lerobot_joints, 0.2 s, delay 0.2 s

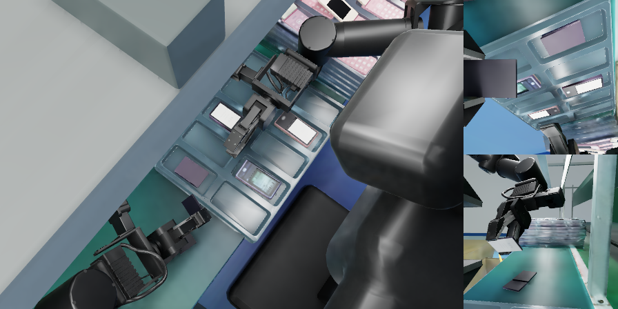R joints -12 -42 38 -99 -117 55 8, 301 1 171, 0 99 -13, 1 -13 -99, 57. L joints -50 71 -78 -110 106 53 -14, 271 160 128, -15 -77 -62, -31 -56 77, 41. Camera 146 206 944, 18 -24 -95, -80 -60 0
{"right_j1.pos": -12.5, "right_j2.pos": -41.8, "right_j3.pos": 38.3, "right_j4.pos": -98.8, "right_j5.pos": -117.1, "right_j6.pos": 54.8, "right_j7.pos": 8.5, "right_grip.pos": 54, "left_j1.pos": -50.1, "left_j2.pos": 71.5, "left_j3.pos": -77.7, "left_j4.pos": -109.8, "left_j5.pos": 106.5, "left_j6.pos": 52.8, "left_j7.pos": -14.1, "left_grip.pos": 39}

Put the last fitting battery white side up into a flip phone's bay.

{"right_j1.pos": -12.4, "right_j2.pos": -35.0, "right_j3.pos": 38.5, "right_j4.pos": -93.4, "right_j5.pos": -111.2, "right_j6.pos": 55.7, "right_j7.pos": 16.8, "right_grip.pos": 55, "left_j1.pos": -37.4, "left_j2.pos": 68.4, "left_j3.pos": -73.3, "left_j4.pos": -104.5, "left_j5.pos": 111.5, "left_j6.pos": 43.7, "left_j7.pos": -31.4, "left_grip.pos": 33}
